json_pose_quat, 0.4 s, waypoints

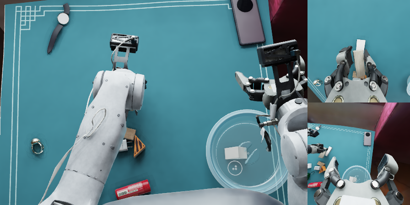R 461 -251 284, 82 10 -56, 14 -99 3, 121. L 524 49 58, 39 -4 -92, -16 -99 -2, 31. Camera 185 6 1092, 25 -2 -97, -7 -100 0
{"right": {"position": [0.461, -0.251, 0.284], "rotation": [0.019, -0.879, -0.071, -0.470], "gripper": 0.121}, "left": {"position": [0.524, 0.049, 0.058], "rotation": [0.006, 0.976, -0.083, 0.201], "gripper": 0.031}}

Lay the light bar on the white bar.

{"left": {"position": [0.544, 0.040, 0.054], "rotation": [0.085, 0.967, -0.120, 0.209], "gripper": 0.000}}
